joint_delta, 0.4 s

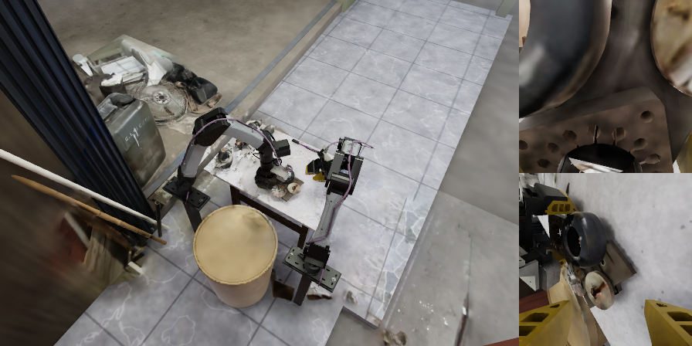R joints 11 129 98 -76 -45 -29, 341 -125 79, -34 65 -68, 40 -55 -73, 55. L joints -43 116 74 -44 4 37, 264 45 15, 0 -10 -99, -99 -17 1, 93. Camera -443 -361 1172, 50 32 -81, 54 -84 0

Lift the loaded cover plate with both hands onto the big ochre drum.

R509507462555498512499 L489478476532476491477
